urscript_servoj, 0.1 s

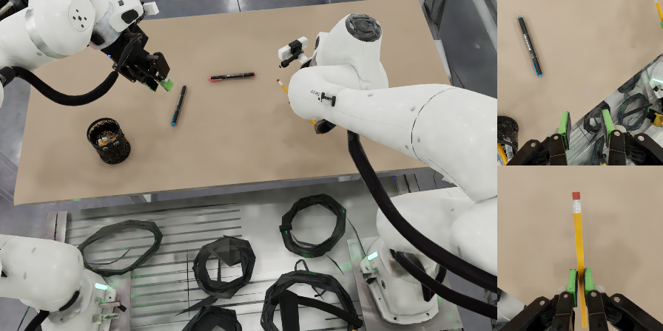R joints 1 -31 29 -159 33 143 -30, 364 -205 101, 19 20 -96, 57 -82 -6, 7. L joints -13 -18 -10 -132 -32 113 15, 384 128 210, -14 -42 -90, -38 -81 44, 36. Camera -238 -21 1001, 45 -3 -89, -11 -99 -2
servoj([0.0194, -0.5473, 0.5009, -2.7788, 0.5831, 2.4950, -0.5169]) # right
rq_move(234) # right
servoj([-0.2238, -0.3106, -0.1791, -2.3050, -0.5586, 1.9756, 0.2633]) # left
rq_move(142) # left

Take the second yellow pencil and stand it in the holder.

servoj([0.1152, -0.5439, 0.4521, -2.7838, 0.6650, 2.5636, -0.6635]) # right
rq_move(255) # right
servoj([-0.2468, -0.2036, -0.1615, -2.2224, -0.6577, 1.9437, 0.3127]) # left
rq_move(141) # left
